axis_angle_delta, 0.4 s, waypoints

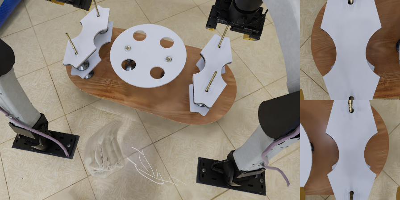R 337 -213 429, 29 -5 -96, -16 -99 0, 76. L 397 264 396, 31 -4 -95, -14 -99 0, 76. Camera -101 -75 875, 41 8 -91, 18 -98 -1

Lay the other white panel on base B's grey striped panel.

right position: 0.0 0.0 0.0; gripper: 7.7
left position: 1.3 -0.1 2.3; rotation: 1.00 0.05 0.02 0.4; gripper: 7.6
